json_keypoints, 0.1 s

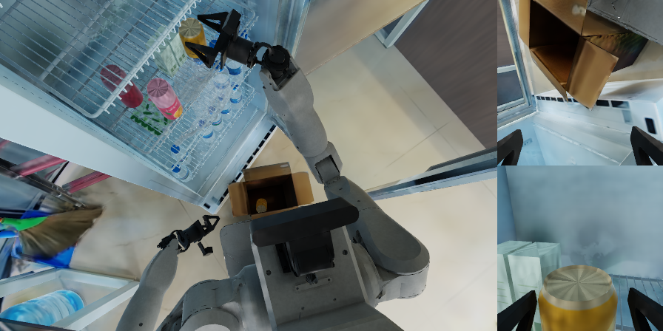R 648 98 1127, 56 82 13, 83 -56 -1, 75. L 208 235 530, 23 -70 -67, -22 64 -74, 89. Camera 169 86 1746, 19 -5 -98, -25 -97 0
{"right": {"points": [581.2, -0.3, 1110.9, 608.3, 124.9, 1127.3, 687.4, 71.5, 1126.3]}, "left": {"points": [180.2, 319.0, 610.9, 195.7, 269.5, 489.7, 219.5, 200.0, 570.1]}}

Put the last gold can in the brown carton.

{"right": {"points": [586.8, 6.2, 1113.5, 625.3, 123.6, 1127.9, 680.0, 87.5, 1127.0]}, "left": {"points": [180.2, 319.0, 610.8, 195.6, 269.4, 489.7, 219.4, 200.0, 570.0]}}
